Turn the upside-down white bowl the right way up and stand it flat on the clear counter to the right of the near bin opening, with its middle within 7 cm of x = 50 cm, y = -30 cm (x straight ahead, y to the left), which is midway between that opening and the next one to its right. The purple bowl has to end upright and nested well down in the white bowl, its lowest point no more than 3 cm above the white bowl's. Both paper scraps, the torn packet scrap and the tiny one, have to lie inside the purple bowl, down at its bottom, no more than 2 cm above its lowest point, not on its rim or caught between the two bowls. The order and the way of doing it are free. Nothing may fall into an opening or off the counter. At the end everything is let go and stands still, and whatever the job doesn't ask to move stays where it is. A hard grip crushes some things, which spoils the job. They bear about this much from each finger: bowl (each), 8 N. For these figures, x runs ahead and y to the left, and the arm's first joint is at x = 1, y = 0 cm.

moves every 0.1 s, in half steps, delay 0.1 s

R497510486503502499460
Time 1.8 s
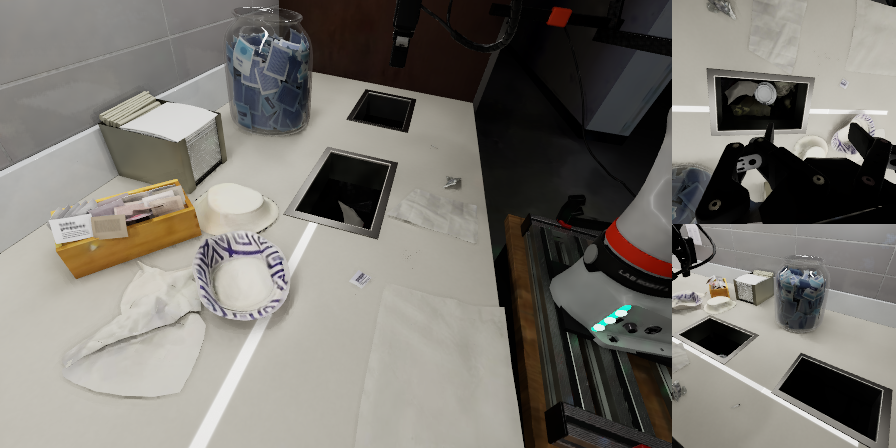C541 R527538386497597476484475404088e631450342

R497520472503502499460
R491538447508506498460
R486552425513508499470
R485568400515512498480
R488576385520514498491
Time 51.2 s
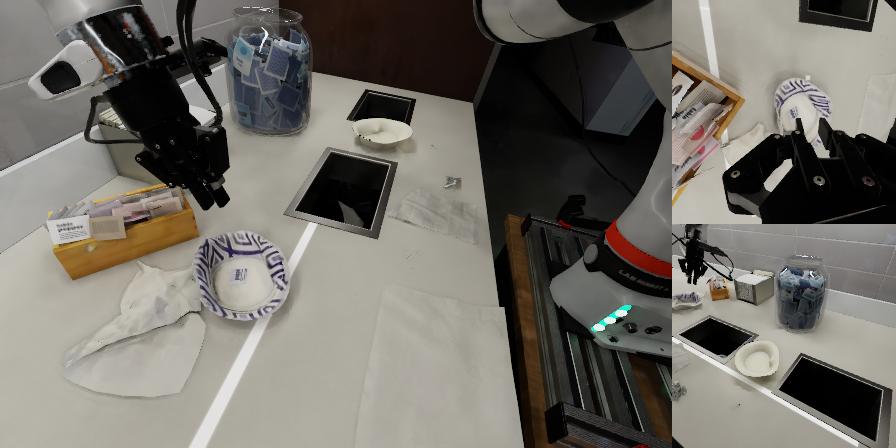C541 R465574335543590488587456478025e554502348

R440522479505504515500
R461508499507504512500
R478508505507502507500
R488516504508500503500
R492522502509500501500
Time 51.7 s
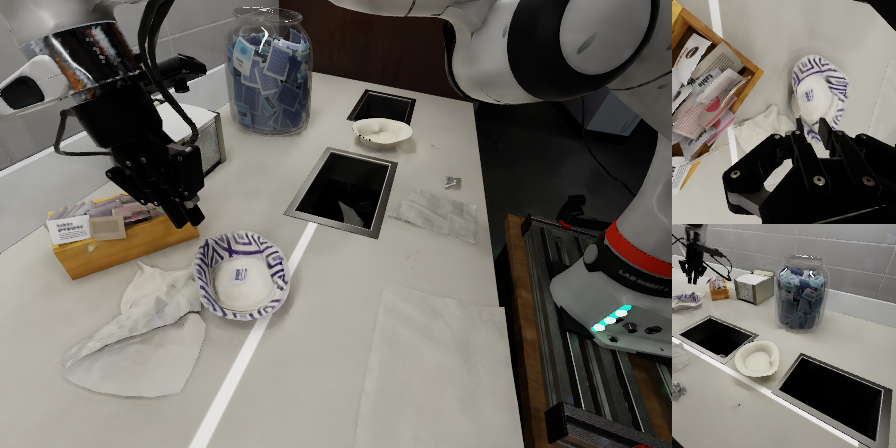C541 R458576331538591486589460478025e549516341

R493524500509500501500
R494524498509498501500
R494520498507498500500
R494512501
R494502506
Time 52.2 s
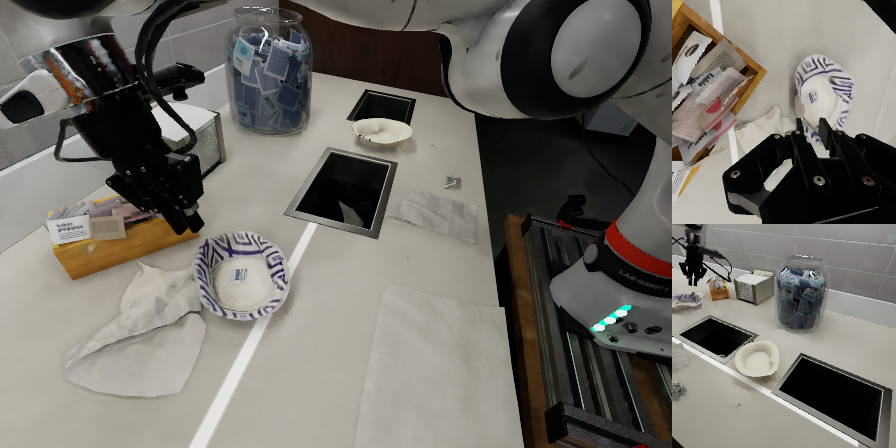C541 R457579330538592489589460478025e549519340

R496494510
R497492508
R500494504
hold
hold
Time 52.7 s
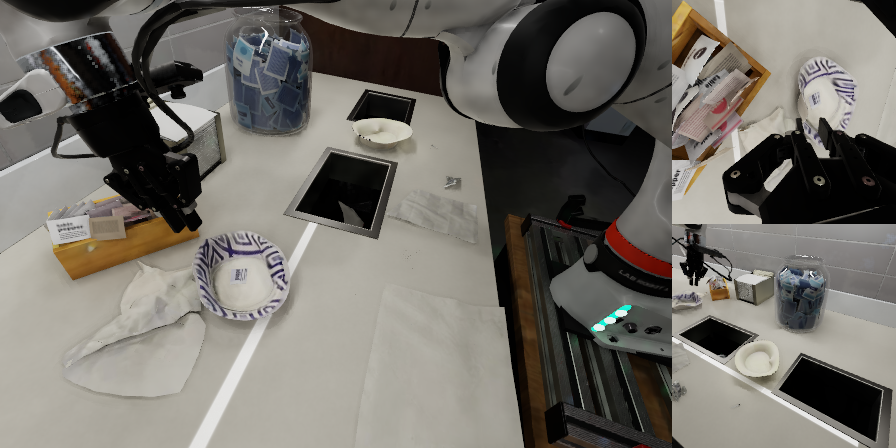C541 R457578331537592490589461477025e549520339

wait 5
R509520496
R517538496499500494500
R522554495
R526558493
R533546490
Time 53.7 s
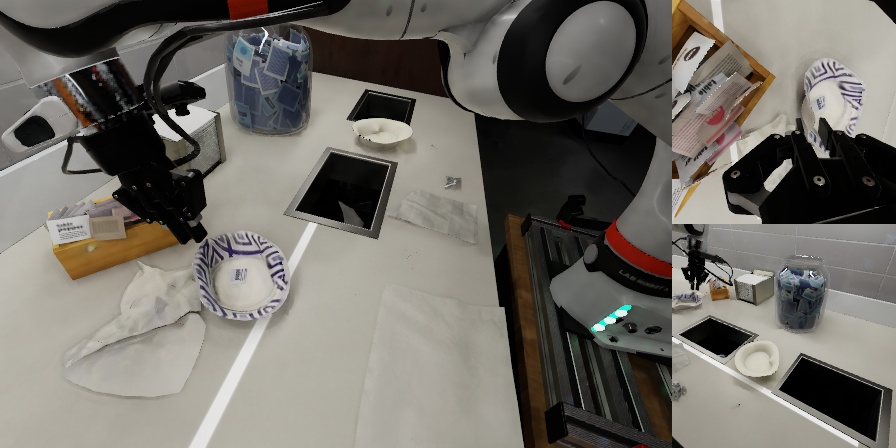C541 R458586331539591490589460478025e549518341

R536532485
R532518483
R525510483
R518500483
R511494483
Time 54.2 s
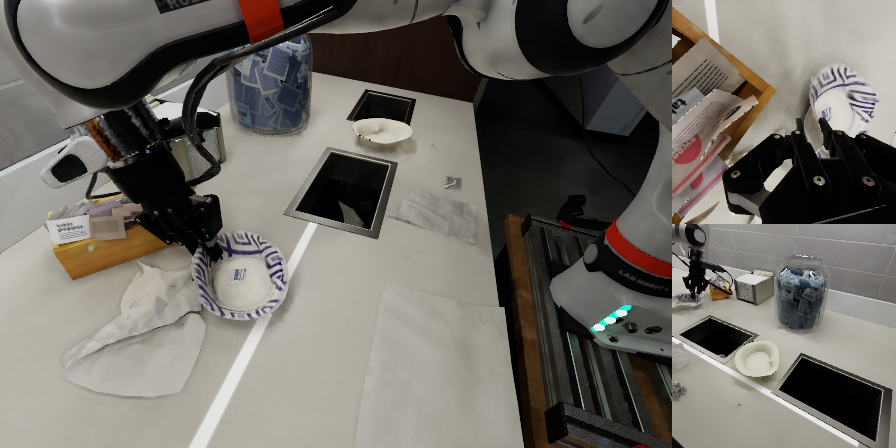C541 R462594331541591490588458479025e551510345

R505490484
R501488484501506503500
R500490486501506503500
R499492487
R501496491
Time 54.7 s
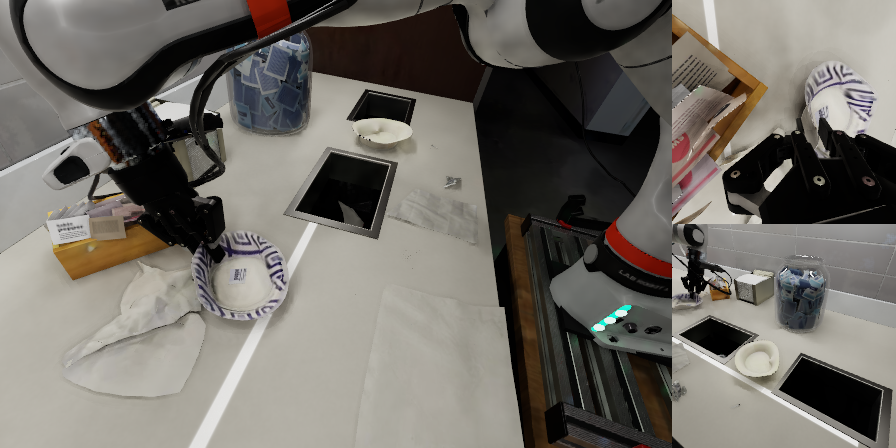C541 R463593330540591490588458478025e552507345

R500500496
hold
hold
hold
hold
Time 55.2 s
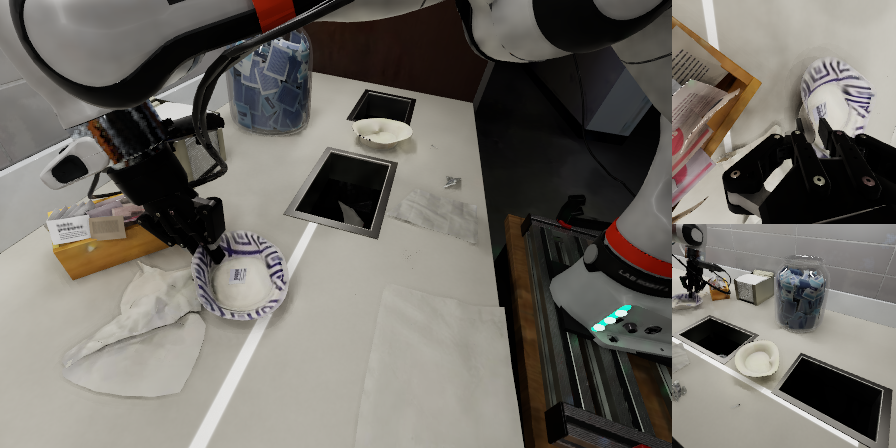C541 R463593330540591490588459477025e552505346

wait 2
R497500501499498502484
R494502501499498502484
R496502502499498502487
hold
R499500502498498496500
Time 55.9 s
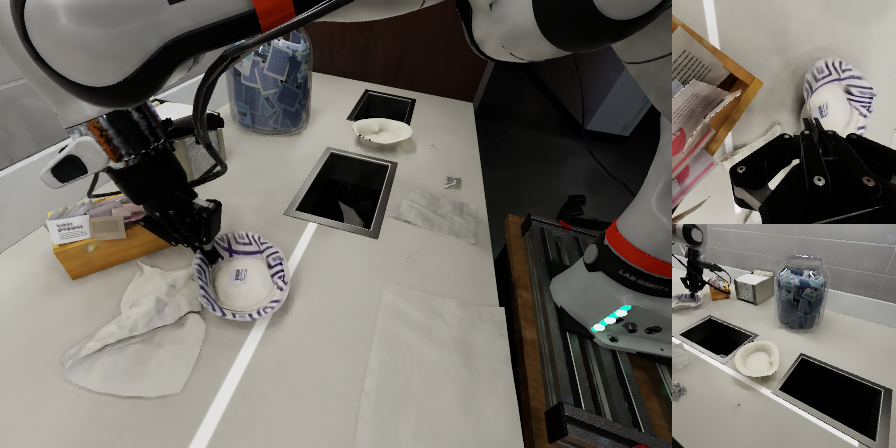C541 R463593330540591490588459477009e552506346

R499498502496498491500
R502496501497498486500
R498496499495498485500
R496498495494498487500
R496498495495496490500e476630456
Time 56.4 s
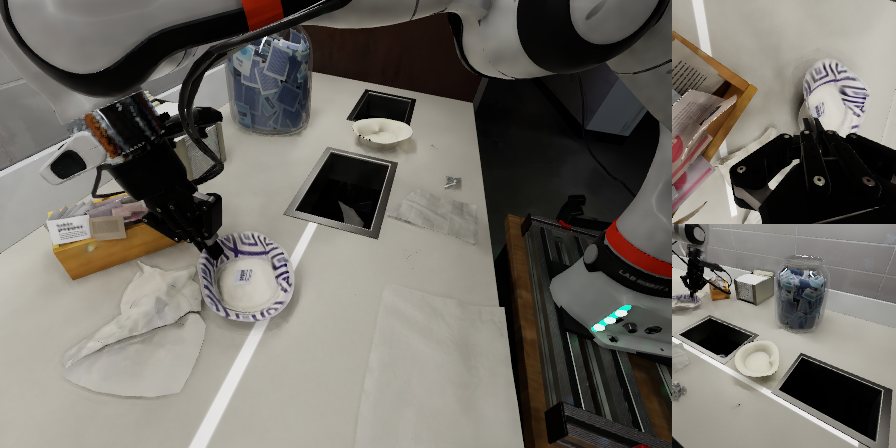C541 R464591330544589489586454477009e551510345

R501490498497496493500
R508482503
R515470510
R521468511e519412522
R539452513e535370531
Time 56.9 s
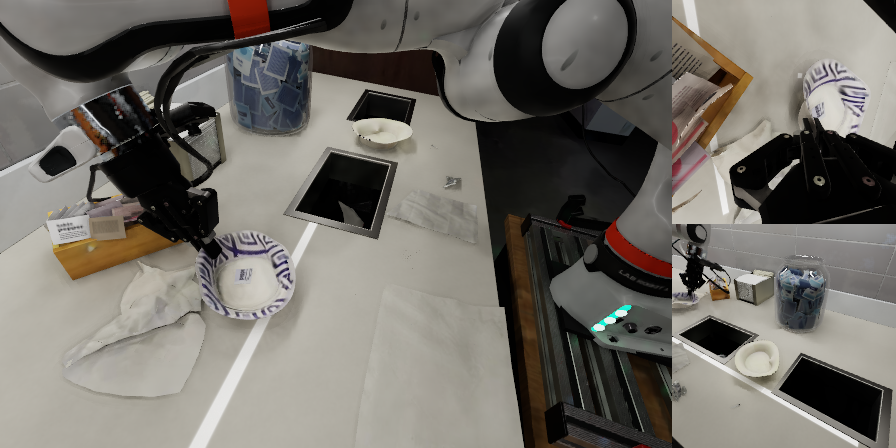C541 R464588328548587486584450480009e549519342

R562436518
R582424524507498497500
R575442524507498497500
R562466523507498497500
R543490518507498497500
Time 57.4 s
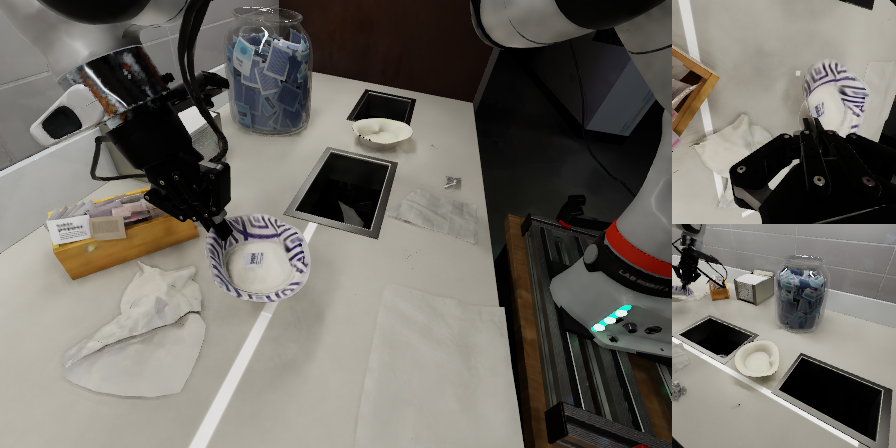C541 R470578329547587485585451480009e554501347

R529504511
R517508506
R512506508
R507500507
R503494507
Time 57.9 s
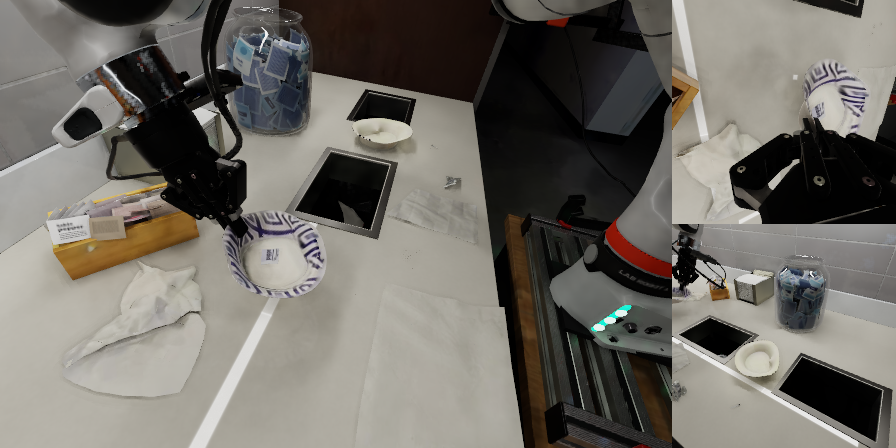C541 R474578330549586487584450479009e557495348

R500492504
R497494501
hold
R497502498
R497504498
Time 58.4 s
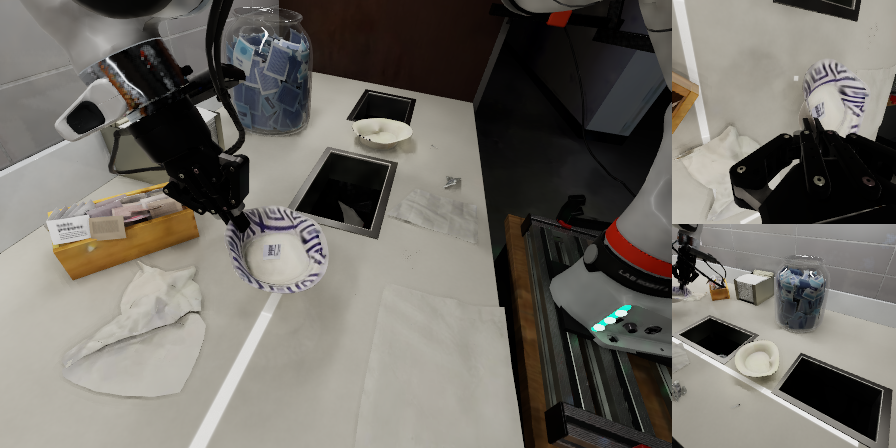C541 R475577330548587488584450479009e558493348

R497504498
R497504498
R497504498
R497504498
R498504499
R497504501
R497502501
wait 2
R496500500
R496498500
R510500506500504500500
R525500513500508500500
R553500529500516500500
R585498542500522500500
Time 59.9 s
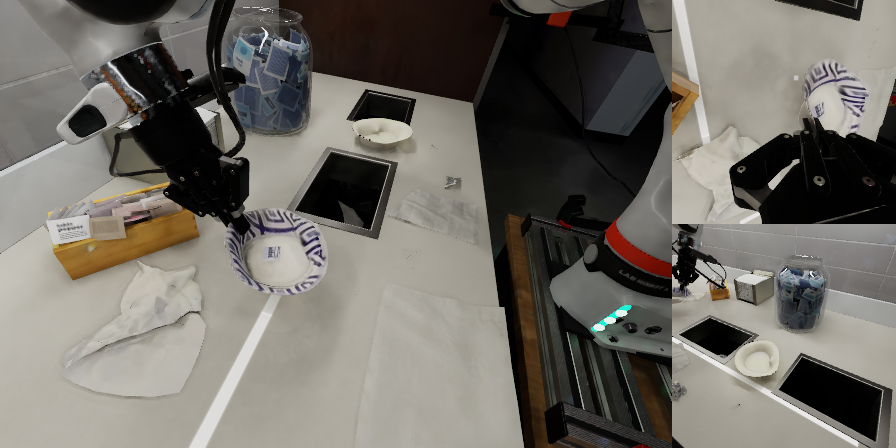C541 R475578331548587487584450478009e559492349

R623492560503530499500
R656486571504536498500
R682484576507542497500
R700486577508544498500
R705490581509546496500
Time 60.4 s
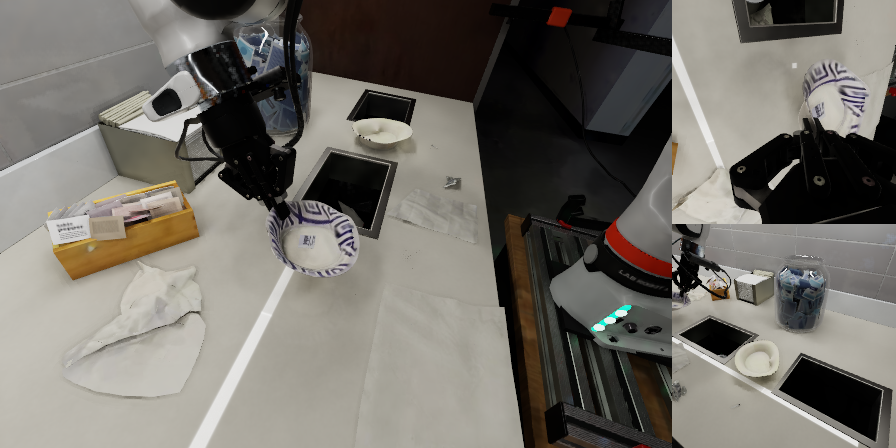C541 R490578342545586476579449466009e572477355

R706494582511548498500
R697496590510548499500
R685498597509548501500
R667498606507546500500
R653498614506546502500
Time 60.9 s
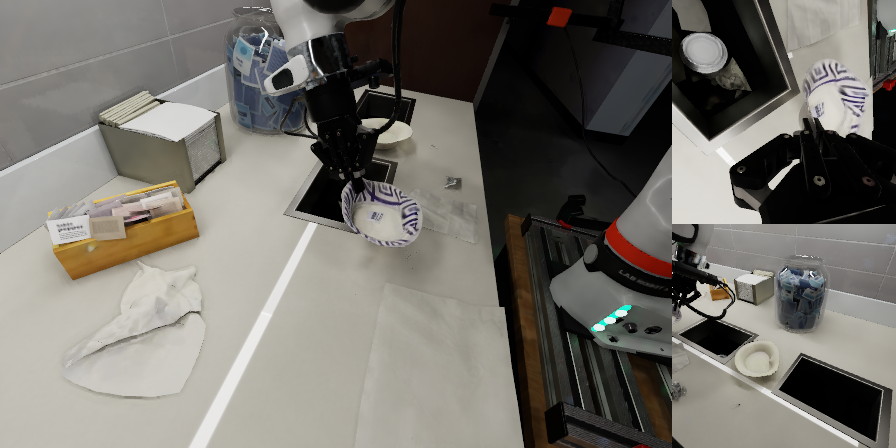C541 R516578359538586466566449445009e592461355

R631500622504546500500
R614500627503546502500
R597502631503544502500
R583502634502544501500
R576504634502544501500
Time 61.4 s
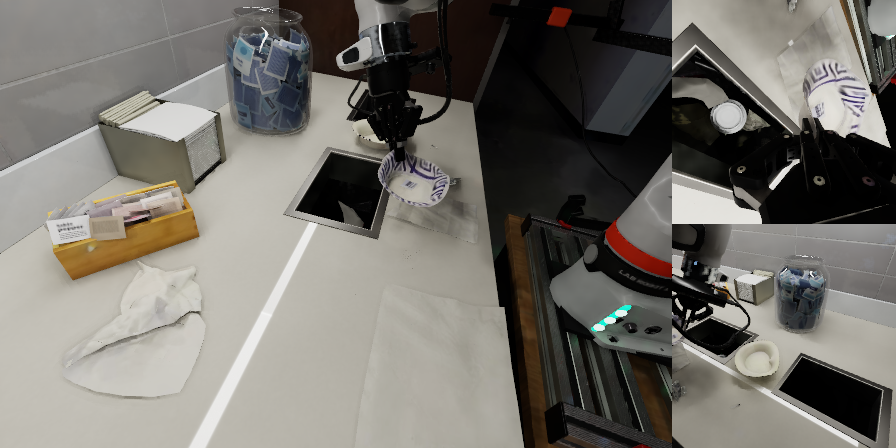C541 R539577390525587458545451425009e605456357

R568502636500544500500
R553504643500546500500
R543506648498548499500
R524508653497556498500
R510510656496562495500
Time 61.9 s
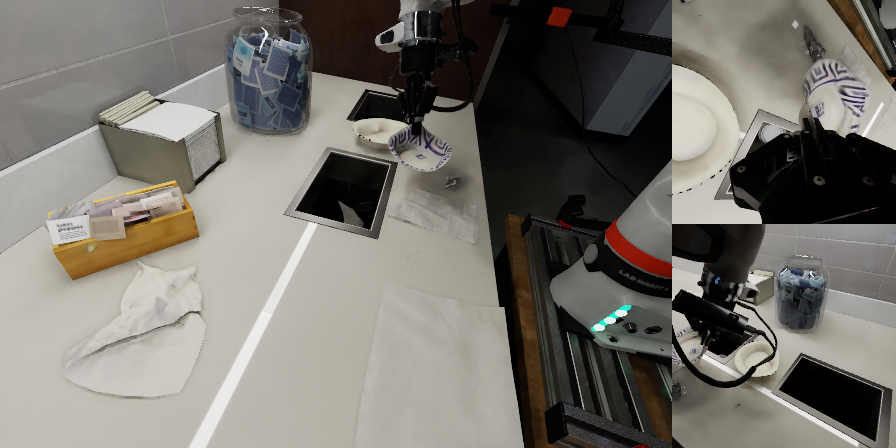C541 R551576416511589455524454415009e608457364

R494510648494566494500
R480508639493568493500
R469506615492562495500
R465504596490556494500
R465504573490546494500
